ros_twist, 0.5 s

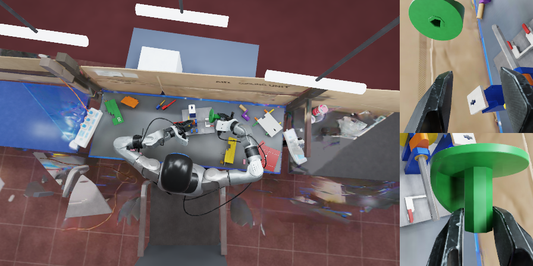R 319 -129 179, 43 71 -56, 83 -6 56, 21. L 260 1 171, 54 -76 -36, -45 10 -89, 38. Camera 55 -72 1270, 15 2 -99, 15 -99 0

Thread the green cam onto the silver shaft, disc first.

right_twist: {linear: {x: 0.026, y: -0.069, z: -0.086}, angular: {x: -0.22, y: -0.23, z: 0.12}}
right_gripper: {position: 0.000}
left_twist: {linear: {x: -0.018, y: 0.101, z: -0.074}, angular: {x: -0.21, y: 0.23, z: 0.16}}
left_gripper: {position: 0.038}
